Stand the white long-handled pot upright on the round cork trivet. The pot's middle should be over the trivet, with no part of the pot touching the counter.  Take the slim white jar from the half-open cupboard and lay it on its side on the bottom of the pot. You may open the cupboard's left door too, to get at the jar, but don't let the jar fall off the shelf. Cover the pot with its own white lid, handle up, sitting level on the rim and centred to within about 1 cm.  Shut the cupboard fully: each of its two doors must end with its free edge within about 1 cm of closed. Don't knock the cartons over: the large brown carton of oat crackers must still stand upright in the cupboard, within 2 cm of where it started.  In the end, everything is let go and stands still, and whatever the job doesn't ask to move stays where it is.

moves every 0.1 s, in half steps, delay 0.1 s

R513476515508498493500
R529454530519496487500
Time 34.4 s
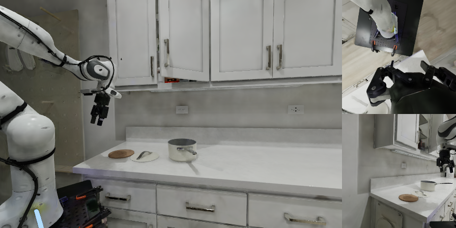C504 R395526437477596483425494566087e350444346

R549422551530494477500
R563396561541492471500
R572380563545492466500
R575374561547490465500
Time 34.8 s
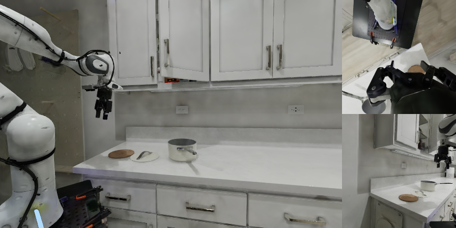C504 R401517445486599496424492564087e349445345

R577376561545490464500
R577378561545490464500
R580378562543490465500
R582376563543490465500
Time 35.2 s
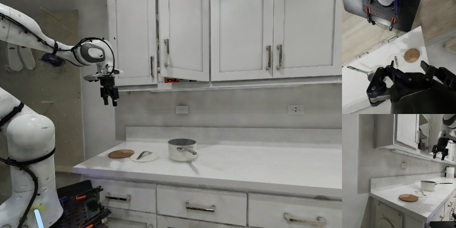C504 R411499456502598520420490559087e347447341

R583374565543490465500
R585372566541490465500
R585372566539492466493
R586372568537492466493
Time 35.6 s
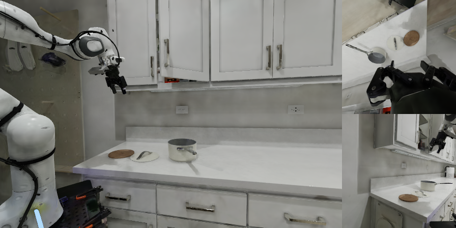C504 R422480467517589543416490554086e347448340

R585374573534492470491
R587376576532492470500
R588376580531492473491
R589374582531492473495
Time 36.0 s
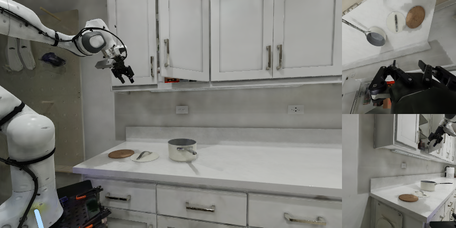C504 R433462477529575560414493550075e350446343

R587372585530490475490
R585372585530490475495
R584370588530490477488
R583370590532490477493
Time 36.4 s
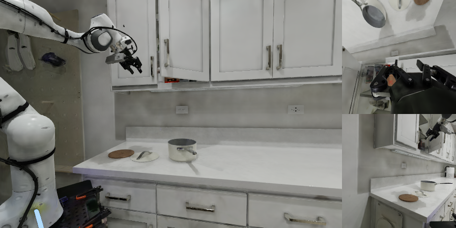C504 R444443488536560571412497547065e356442349

R575382585528490478491
R568394578525490479500
R548428556516492486500
R529456537509494491500
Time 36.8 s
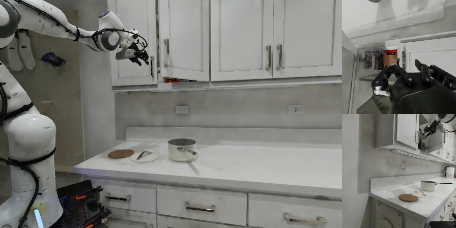C504 R454427498539545580410499545055e364438356

R515476520504496494500
R506484511
R504488507
R504490505
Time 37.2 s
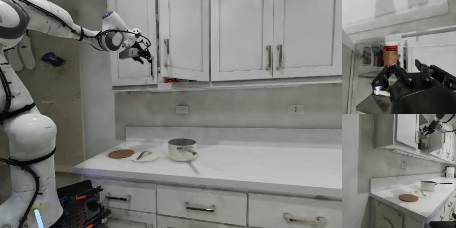C504 R457424501540542581410500544055e367437359

R506492504
R506496504
R503498503
hold
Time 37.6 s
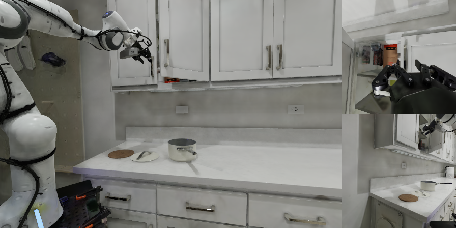C504 R457423501539542582410501543055e368437359

hold
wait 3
R510512522
R520524540
R520524542
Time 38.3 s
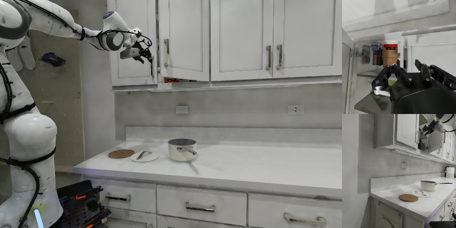C504 R458424503539541582410501543055e368437360

R523526549499502503500
R522520547
R519516544
R515512539
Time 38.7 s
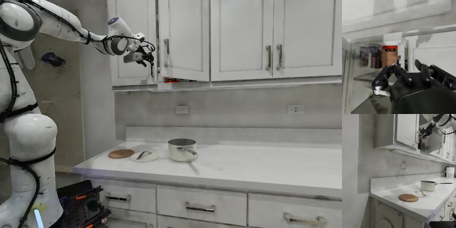C504 R461428509539542582410501543055e372436365

R510506528
R508504523
R504504520
R504504520
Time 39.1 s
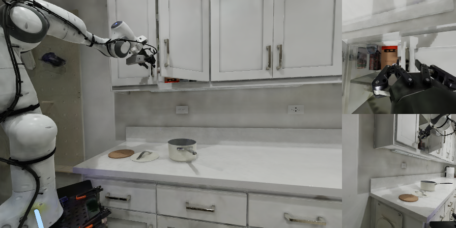C504 R463430513539542582409500543055e374436369

R504506520
R507506521
R506506519
R505504515
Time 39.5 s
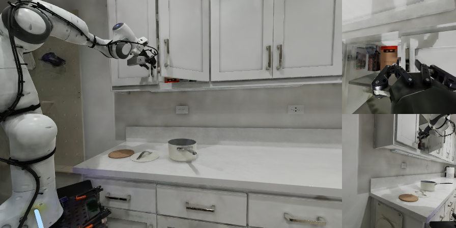C504 R464431515539542582409500542055e375436370

R501502510
R500500506500502500460
R499498503500502500460
R497498503500502500460
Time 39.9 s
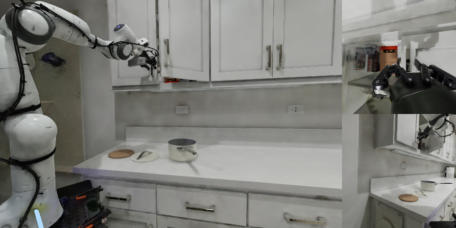C504 R465431516539542582409500542048e376436371

R497498503500502500460
R499500503500502500467
R502500499500502500476
R500500500501502502485
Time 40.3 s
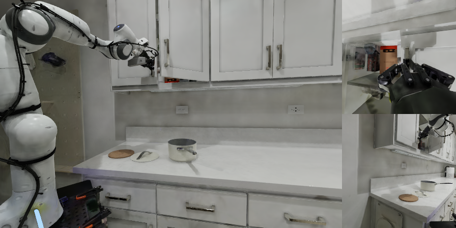C504 R464431516539542582409501542014e376436371

R500502500501502502486
R500500500501502502486
R500502500501502502486
R500502500
R500500500
R500502500
R500502500
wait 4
R489500472501506502490
R479500444499510503490
R477502438499512503490
R465502415499514503490
R455502397499514503490
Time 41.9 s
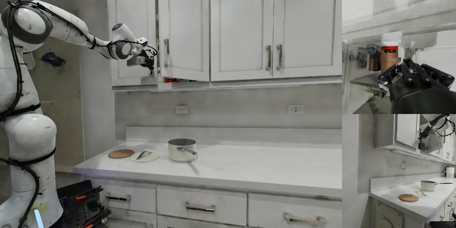C504 R464431514541542581411501545014e374436369

R446502383499516503490
R451502396499512503490
R442502395499512503490
R435500395499514503490
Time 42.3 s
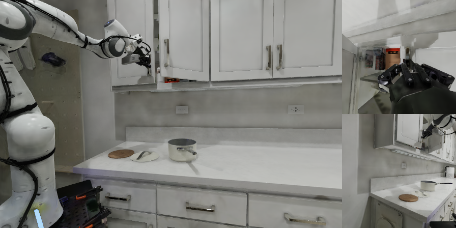C504 R460431504545543578413501550014e367437362

R430500391499516503490
R438500409499512503490
R431500407499512503490
R425500409499512503490
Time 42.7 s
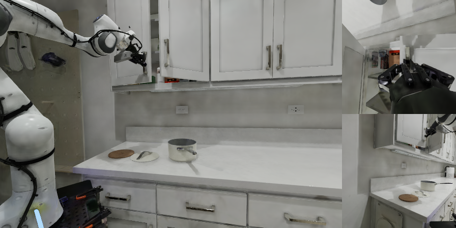C504 R454431493549544575416501554013e357440354

R418500405499514503490
R427500421499512503490
R421500421500514500490
R415500423500514500490
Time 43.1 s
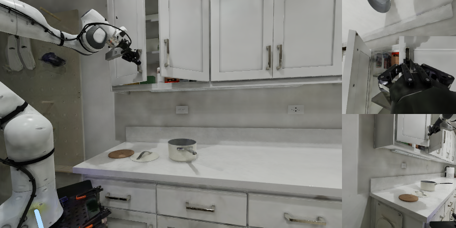C504 R447431483553545572419501559013e348445348

R408500419500514500490
R419500434500510500490
R413500434500510500490
R407500436500512500490
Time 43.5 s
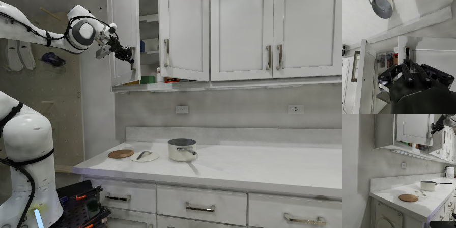C504 R438431474557546568423501564013e339451343

R398500435500512500490
R413500447502510499490
R408500451502510499490
R402500453502510499490
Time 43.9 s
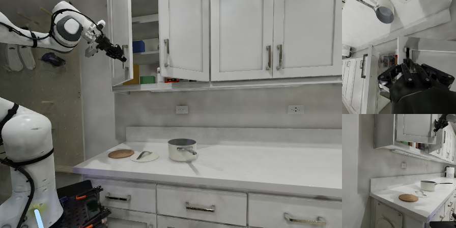C504 R428431466560547564427501568014e330458339

R396500453500512500490
R411500462502508499490
R406500466502508499490
R401500470502508499490
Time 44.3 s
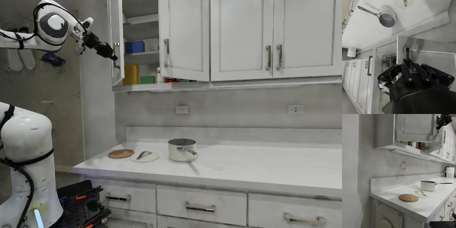C504 R418431460564548560431501572014e324466336

R395500470501510502490
R410500477501508502490
R407500481501508502490
R404500484501510502490
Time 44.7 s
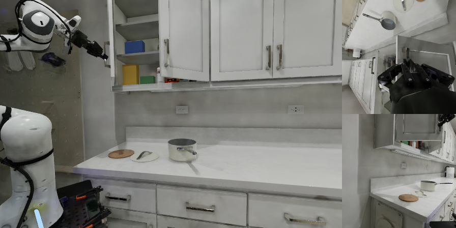C504 R406431456567548557435501576014e319473334

R396500486501512502490
R415500491501508502490
R410500494501508502490
R411500498501508502490
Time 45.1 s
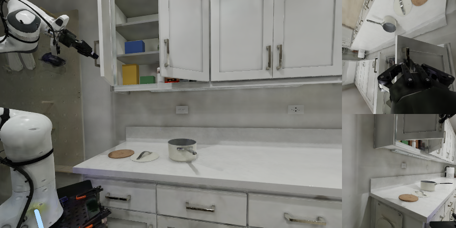C504 R394431453570548553439501579014e315479333

R411500500499508504490
R417500503499508504490
R428500505499508504490
R439500508499506503490
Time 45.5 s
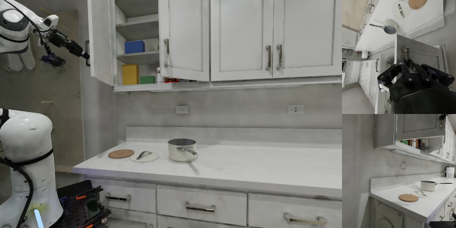C504 R383431452572548550443501582014e313482334

R452500508
R461500509501502502490
R467500509
R469500508501502504490
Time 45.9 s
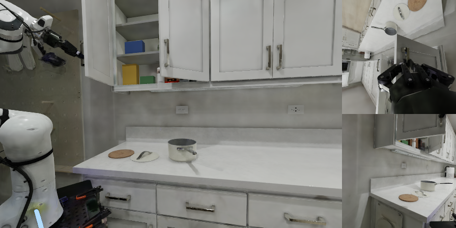C504 R376431452574549547445502584014e311483336

R469500508
R469500508
R471500508
R477500508
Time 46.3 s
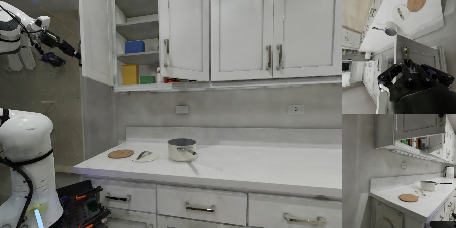C504 R373431452574549546447501585014e311483336

R484502508
R487502506
R490500508
R490502508
R490502508
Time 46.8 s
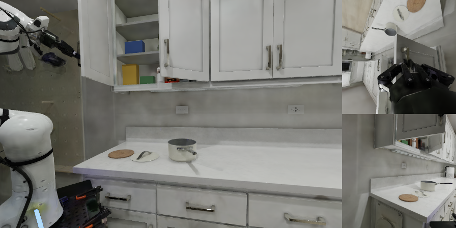C504 R372431452574549546447501585014e311483337

R492500507
R494500506
R494500506
R496500506
R496500506501500502521
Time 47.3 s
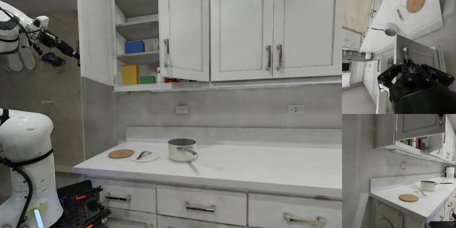C504 R372431452574549546447501585014e310483337

R496500506501500502521
R496500506501500502521
R501500502501500502513
R505498496
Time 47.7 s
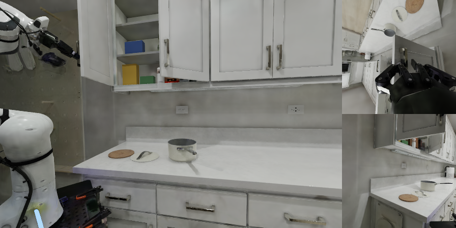C504 R370431454573549547446500584033e310483338

R504500494
R504500492
R501500491
R501500491
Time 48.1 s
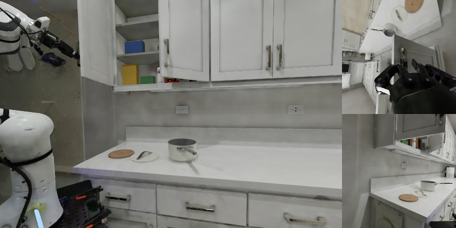C504 R371431454573550546447500585035e310483339

R501500491
R500500494
R500502494
R477488480
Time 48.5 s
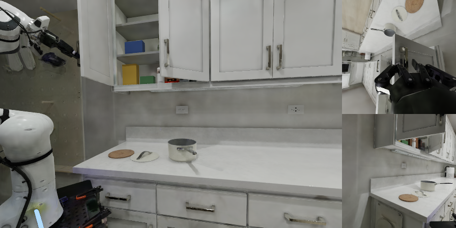C504 R371430454573550547446500584035e310483339

R453472467
R469474445500494500500
R495480430500486500500
R521494425500482500500
